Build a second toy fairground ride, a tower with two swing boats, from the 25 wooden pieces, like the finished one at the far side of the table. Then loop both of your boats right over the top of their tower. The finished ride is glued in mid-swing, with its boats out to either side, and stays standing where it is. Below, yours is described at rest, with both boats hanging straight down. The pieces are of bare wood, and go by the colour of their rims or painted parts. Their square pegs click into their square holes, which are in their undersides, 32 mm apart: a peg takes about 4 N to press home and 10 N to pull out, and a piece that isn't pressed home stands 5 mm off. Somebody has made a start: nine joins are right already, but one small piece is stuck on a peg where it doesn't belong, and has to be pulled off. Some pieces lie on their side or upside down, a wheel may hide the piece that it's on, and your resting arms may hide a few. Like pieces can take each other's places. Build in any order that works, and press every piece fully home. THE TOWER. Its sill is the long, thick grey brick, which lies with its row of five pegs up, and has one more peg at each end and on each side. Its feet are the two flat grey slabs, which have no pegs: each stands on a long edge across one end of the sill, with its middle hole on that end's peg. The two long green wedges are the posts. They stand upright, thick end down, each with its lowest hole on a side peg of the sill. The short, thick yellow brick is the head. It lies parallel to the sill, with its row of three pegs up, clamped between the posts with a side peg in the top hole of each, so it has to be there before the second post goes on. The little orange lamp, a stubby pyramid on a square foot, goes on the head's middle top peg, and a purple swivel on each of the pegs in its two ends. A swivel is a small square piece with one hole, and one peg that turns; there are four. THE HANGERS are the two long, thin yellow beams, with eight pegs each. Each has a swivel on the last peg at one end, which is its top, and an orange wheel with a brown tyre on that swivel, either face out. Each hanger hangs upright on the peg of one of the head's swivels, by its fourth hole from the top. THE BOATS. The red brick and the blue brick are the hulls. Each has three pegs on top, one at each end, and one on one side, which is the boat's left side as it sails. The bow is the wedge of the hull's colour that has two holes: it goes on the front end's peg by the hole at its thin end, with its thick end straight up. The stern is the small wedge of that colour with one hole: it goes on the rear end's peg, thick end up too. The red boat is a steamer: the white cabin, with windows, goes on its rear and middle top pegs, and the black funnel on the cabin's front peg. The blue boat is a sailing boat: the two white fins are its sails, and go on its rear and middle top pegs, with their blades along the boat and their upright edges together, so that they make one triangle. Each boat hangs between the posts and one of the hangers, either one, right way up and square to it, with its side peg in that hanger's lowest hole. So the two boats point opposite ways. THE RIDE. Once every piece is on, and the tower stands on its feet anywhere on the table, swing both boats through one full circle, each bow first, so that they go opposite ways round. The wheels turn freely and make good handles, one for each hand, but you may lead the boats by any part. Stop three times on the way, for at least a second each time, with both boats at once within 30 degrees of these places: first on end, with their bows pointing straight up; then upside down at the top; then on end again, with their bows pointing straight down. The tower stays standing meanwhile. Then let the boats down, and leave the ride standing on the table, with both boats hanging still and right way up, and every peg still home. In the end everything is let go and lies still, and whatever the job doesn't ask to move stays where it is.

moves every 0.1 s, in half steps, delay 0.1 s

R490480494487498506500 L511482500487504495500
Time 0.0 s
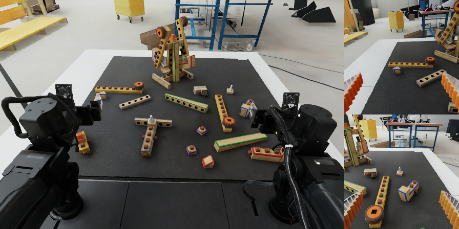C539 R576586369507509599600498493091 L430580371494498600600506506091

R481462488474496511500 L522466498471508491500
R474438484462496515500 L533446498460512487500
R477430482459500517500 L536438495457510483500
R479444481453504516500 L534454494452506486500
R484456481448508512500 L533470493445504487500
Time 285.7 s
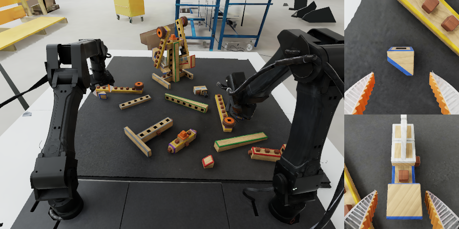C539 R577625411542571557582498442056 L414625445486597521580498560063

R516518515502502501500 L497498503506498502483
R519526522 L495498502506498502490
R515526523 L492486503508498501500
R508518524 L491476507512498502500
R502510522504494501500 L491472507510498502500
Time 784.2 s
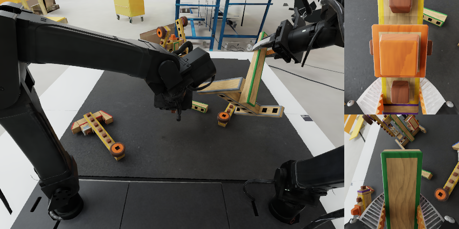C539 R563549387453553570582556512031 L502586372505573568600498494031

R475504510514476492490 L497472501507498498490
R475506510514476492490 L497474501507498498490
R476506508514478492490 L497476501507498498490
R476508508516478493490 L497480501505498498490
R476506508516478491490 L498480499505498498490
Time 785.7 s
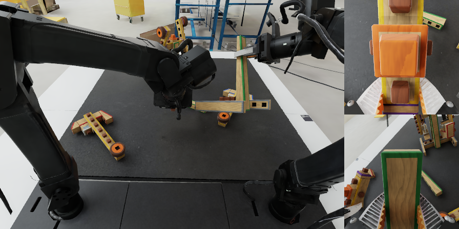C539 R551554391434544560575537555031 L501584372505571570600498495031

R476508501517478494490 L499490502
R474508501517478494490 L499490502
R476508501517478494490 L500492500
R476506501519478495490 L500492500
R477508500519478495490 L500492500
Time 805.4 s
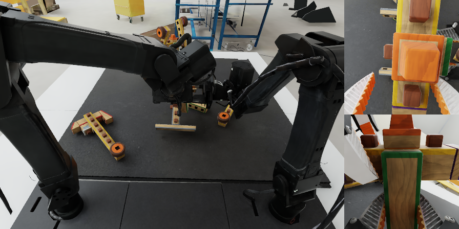C539 R508583384400499509508451587031 L500580374504566575600495499063

R502502494 L513514488491510501500
R502502494 L516516487489510500500
R502502494 L516518487489512502500
R502502494 L516518487489512502500
R498476510502502501490 L516508476489512502500
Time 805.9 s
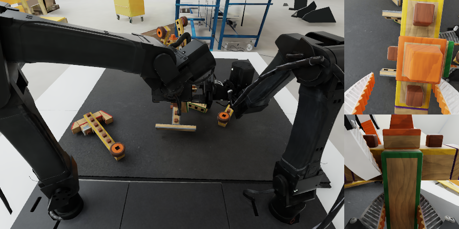C539 R508583385400499509508451587031 L500579374504565576600494500063

R494452526503506499490 L517500468489512502500
R491426541503512499490 L516492459489512502500
R490436537503510499490 L515496461489512502500
R489424539501516496490 L502482456488512504500
R491414541497520492490 L488470453485510505500
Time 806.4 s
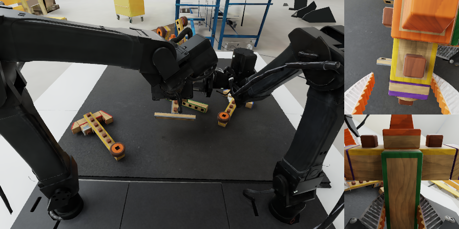C539 R508572388401498511510448585031 L500575372504565576600493501063

R493402540494526489490 L469464469483506504500
R495398530498526489490 L454470485481504504500
R497416520494526487490 L444484500481502505500
R500452517486528482490 L437496508478502507500
R504472517481532478490 L440498507474506505500
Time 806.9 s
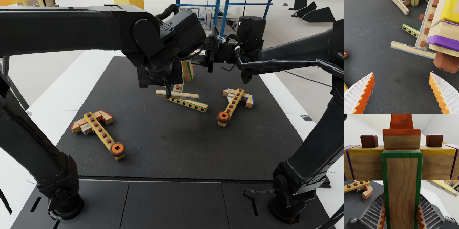C539 R508551393403502524519446582031 L490564373501564577599490508063

R506484513481530476490 L452500503475512503500
R514496508482532469490 L481508493477518504500
R521504502483534466490 L508520484477522504500
R528520494483534459490 L527530480479524505500
R535530488483532455490 L529532481480522503500
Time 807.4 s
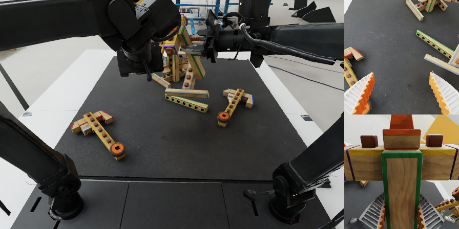C539 R510547394411520541527452584031 L479559376496566575599490514063

R539540483484528451490 L528530483480520503500
R542546480483524449490 L528530483480520503500
R547552473483520449490 L528530483480520501500
R551554468484518447490 L528530483482520502500
R555552463486514447490 L528530483482520502500
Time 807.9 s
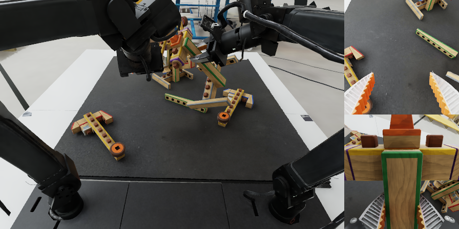C539 R517555390428549549527455585031 L479559376496566575599490513063

R558548460487510446490 L528532483481520504500
R560548461487508446490 L528532483481520504500
R561548459487506446490 L528532483481520504500
R561552457485502445490 L528530483481520504500
R564554456484500442490 L528530483481520504500
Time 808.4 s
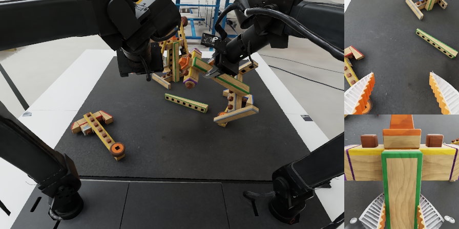C539 R527565383450573546519457588031 L479559376496566575599490513063

R565554459484498442490 L528530483482520502500
R564556461482496442490 L528530483482520502500
R566564463480494441490 L528530483482520502500
R564572467476492439490 L528532483481520504500
R561588474472492440490 L528532483481520504500
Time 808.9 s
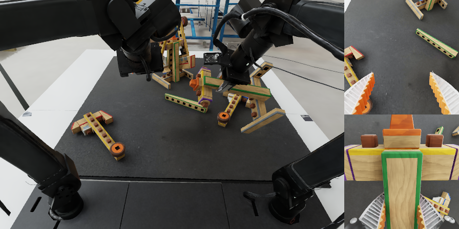C539 R536574376473588538506462592031 L479559376497567575599491513063

R561604476468490438490 L525530484482518502500
R549588478472492451490 L525528486484516502500
R549594474472492451490 L525528486484516502500
R549598474472490451490 L525528486485516501500
R549596474471492452490 L524528488485516501500
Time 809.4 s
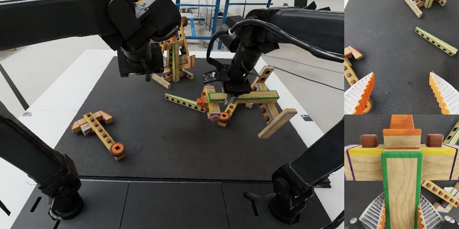C539 R542586374492596528494472596031 L479560375497567574599491511063

R551602474471490452490 L523528485485514501500
R551598474473488453490 L523528485484514502500
R551594474475488454490 L523528485484514502500
R545588477477490459490 L522528487485514501500
R540576479483492466490 L522526487485514501500
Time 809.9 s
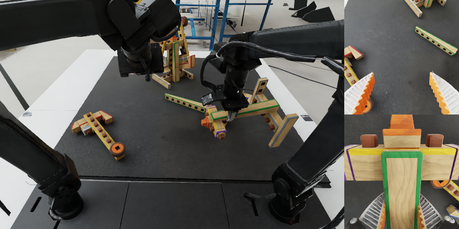C539 R547601372508598516485486598031 L480560375498567574599491511063

R536566479486494469490 L522526487485514501500
R534558479487494472490 L522526487485514501500
R532552478487494473490 L524526488485514501500
R533548476487494473490 L524526488485514501500
R533544474485496473490 L524526488485514501500
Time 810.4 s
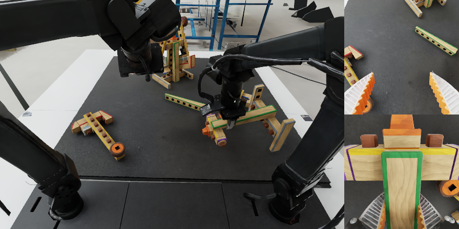C539 R548609372512598514482488598031 L480560375498567574599491511063

R536544473485496473490 L524526488485514501500
R536544473484496475490 L524526488485514501500
R537544471484496475490 L521524489487512501500
R535536471484496475490 L516522491489510500500
R535530471484496475490 L511516494491506501500
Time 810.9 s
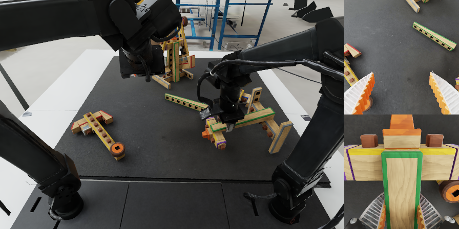C539 R548613372513598514481489598031 L481561375500570571599492508063

R535526471484498475490 L508512495494504500500
R535526471484498475490 L507510494496504500500
R535526471484498475490 L506510496
R535524471486498475490 L505510498
R535524471486498475490 L505510498
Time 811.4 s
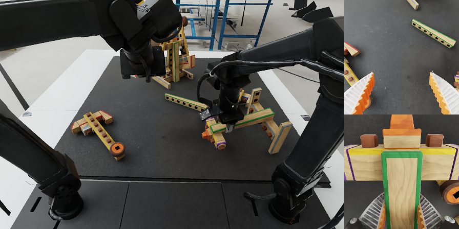C539 R548614372514598514481489598031 L482562374501571570599492507063

R536524469486498475490 L505510498
R536524469484498475490 L504510495
R536524469484498475490 L504510495
R536522469484498475490 L504510495
R536524469484498475490 L503510497
R536524469484498475490 L503510497
R536524469484498475490 L503510497
R536524469484498475490 L503510497
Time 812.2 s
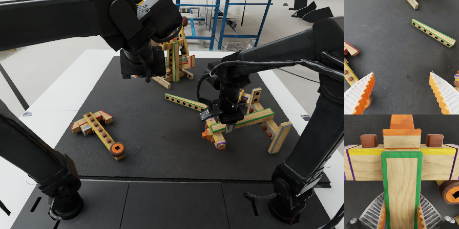C539 R549614372514598514481489598031 L482562374501571570599492506063

R536524469484498475490 L503510497
R533520470485498477490 L503508499
R528510472488498482490 L501508498
R521502480492500488490 L501508498
R515500482493500491490 L500506500
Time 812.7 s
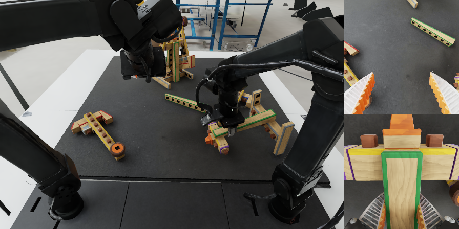C539 R551617370521597510479494598031 L482562374502572570599492506063

R513500483494500493490 L500506500
R513500483494500493490 L500506500
R513500483494500493490 L500506500
R513498483494500493490 L500506500
R513498483494500493490 L498506499
R513498483494500493490 L498504499
R513498483494500493490 L498504499
R510508480494498493490 L499504497
R506516479495498492490 L498504499
R501520481497498492490 L498504499
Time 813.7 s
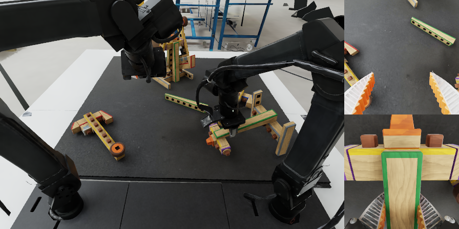C539 R552618369523597509479496598031 L482563374502572569600492506063

R500516489
R501518498 L499504497
R501518503 L498504499
R499522508504504501490 L498504499
R498516510506504502490 L498504499
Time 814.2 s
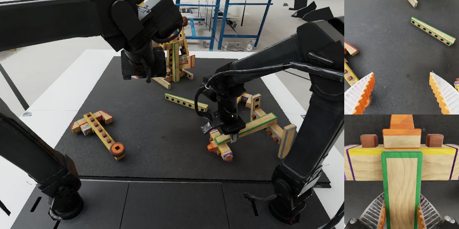C539 R552621365526596507476500597031 L482563374502572569600492506063

R496516511506504502490 L498504499
R496516511506504502490 L498504499
R496514509504504501490 L498504499
R498510510504504501490
R496506509504504501490
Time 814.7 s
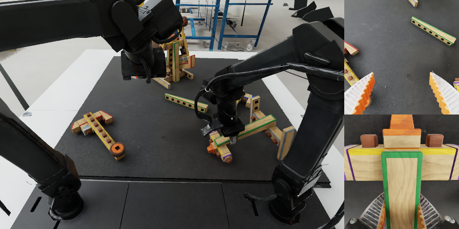C539 R552623366526596507476499597031 L482563374502572569600492506063

R496506509504504501490
R497506507504504501490
R497506507504506501490
R497506507504504501490
R497506507504504501490
R497506507504504501490
R497506507504504501490
R497506507504504501490
R498506506
R499504504
hold
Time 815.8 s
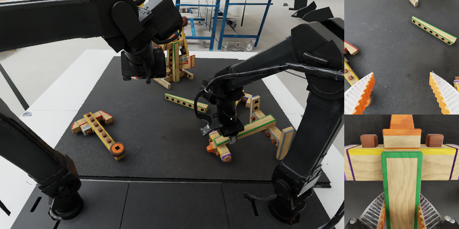C539 R552623366526596509477498597031 L482563374501572569600493506063

hold
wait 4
R497502501499502502533
R498502499499502502533
R496502499499502502522
R496502499
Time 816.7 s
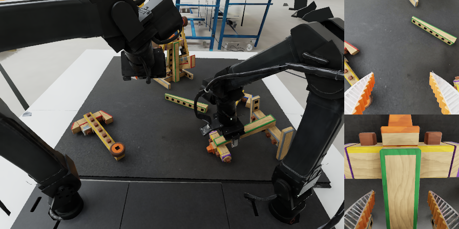C539 R553623367527596510477497597063 L482563374501572569600493506063

R494502498
R494502498
R493502497
R493502497
R486482497
R480460497
R455428504501494513500
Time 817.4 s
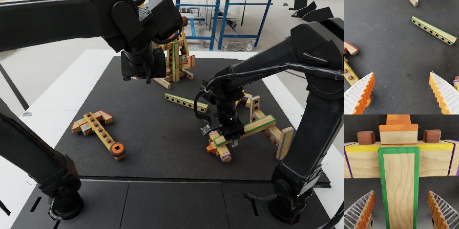C539 R553623367527596510478496598063 L482563374501572569600493506063

R431400512506492524500
R414388512512490537500
R405384506511490545500
R403390497508488550500
R400390494505486553500
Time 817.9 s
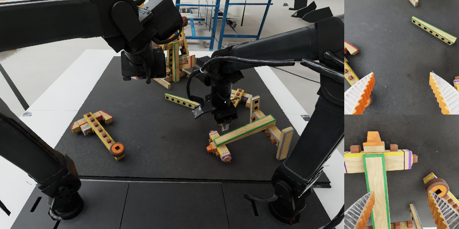C539 R541606373515596522474482595063 L482563374501572569600493506063

R398394497504488555500
R395392505504490557500
R421440521499504542500
R448486534489514528500
R470516529485516518500
